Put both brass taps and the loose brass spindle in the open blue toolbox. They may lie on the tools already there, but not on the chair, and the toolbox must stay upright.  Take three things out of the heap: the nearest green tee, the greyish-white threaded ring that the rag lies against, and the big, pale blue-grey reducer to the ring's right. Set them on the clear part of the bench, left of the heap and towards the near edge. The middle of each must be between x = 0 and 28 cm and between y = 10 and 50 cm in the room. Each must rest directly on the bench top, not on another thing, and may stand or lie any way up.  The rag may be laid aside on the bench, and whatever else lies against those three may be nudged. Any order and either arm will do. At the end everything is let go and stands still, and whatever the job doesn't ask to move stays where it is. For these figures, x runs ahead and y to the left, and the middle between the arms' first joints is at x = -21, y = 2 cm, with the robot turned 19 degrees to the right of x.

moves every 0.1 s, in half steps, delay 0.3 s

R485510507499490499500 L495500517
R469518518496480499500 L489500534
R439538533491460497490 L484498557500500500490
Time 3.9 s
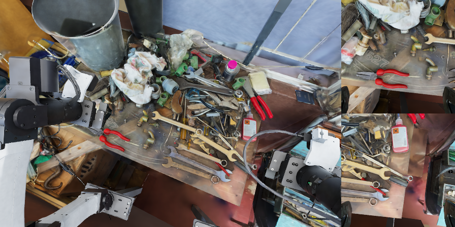C569 R577617259513588545596500472098 L445616299514589543596499470098

R415548546490442496490 L479490574504500498490
R394564559487428493486 L479486580507502498488
R384570566488422492491 L479484580507502498493
R376576572487418490486 L485484565507504498493
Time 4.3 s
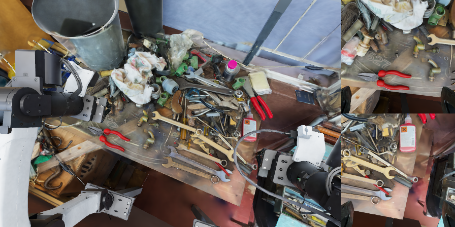C569 R567623264504591542600499493087 L442618308513590541596499472088

R373578575490418490490 L488486550506504497500
R373578578490418490485 L495486526504504498500
R372580577490420490490 L497486511504504498500
R369580577491424492485 L500486503
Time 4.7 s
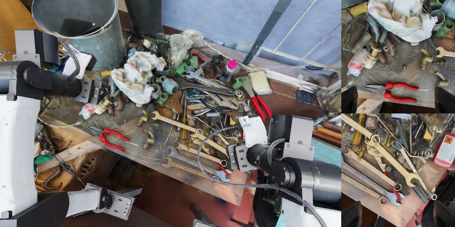C569 R546635275491594533593497536069 L440618318513590542596499472079

R365572578494426492490 L500488500
R365564581497428494485 L500490500
R363564580497430494490 L500490500
R365568575494432494487 L500492500
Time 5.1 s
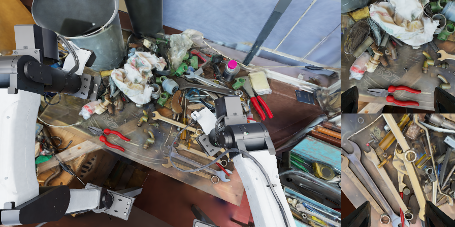C569 R528650285485597520575498566053 L439618319513590542596500471079

R366574568491434495492 L500494500
R378570555489442495495
R392566541486448495500 L500504497
R424550516486460495500 L500506497
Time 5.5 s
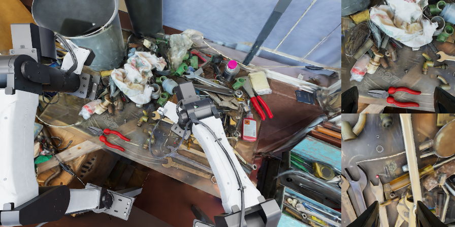C569 R505662301483598514548496588036 L439616319514589544596500470079

R448536500484468496500 L500504497
R478520479484480496500 L500504497
R492508476486488497500 L499504499
R499506469486492497500
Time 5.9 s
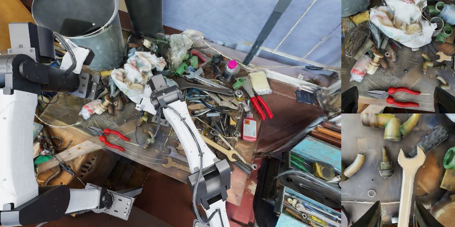C569 R490671311483598509528496596035 L439616319514589544595499470079

R498506473487494499500
R497506477489496500500
R495506479490496499500
R495506482492496500500
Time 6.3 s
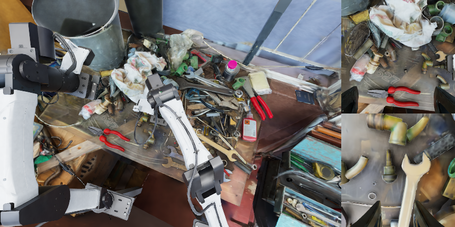C569 R489672310484598507524497597035 L439616319514589543595499470079

R495506487494496500500
R497506492
R498504496
R500504500
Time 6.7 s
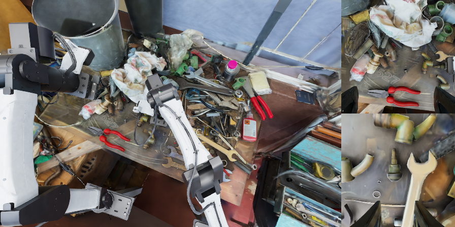C569 R489672308484599503523500597035 L439616319514589543595499470079

R500504500
hold
hold
hold
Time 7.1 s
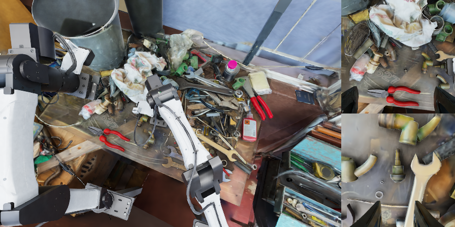C569 R489672308484599503522501597035 L439616319514589543595499470079

hold
R493510499508502497500
R484522496518504495500
R482530499524506495500
R475508518540508499500
